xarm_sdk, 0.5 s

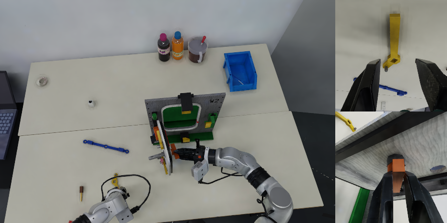R 325 -14 186, 24 94 -25, 49 10 87, 11. L 237 219 53, 36 16 -92, -39 92 1, 39. Camera 79 22 1017, 44 -2 -90, -8 -100 -2
right.set_servo_cartesian([325.4, -13.7, 185.6, 106.0, -25.6, 158.5])
right.set_gripper_position(111)
left.set_servo_cartesian([237.1, 218.7, 52.7, 179.4, 23.1, -157.0])
left.set_gripper_position(403)

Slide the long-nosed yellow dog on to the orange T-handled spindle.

right.set_servo_cartesian([325.4, -13.4, 185.6, 106.0, -25.6, 158.4])
right.set_gripper_position(0)
left.set_servo_cartesian([262.1, 228.8, 57.2, 179.4, 17.1, -156.9])
left.set_gripper_position(408)
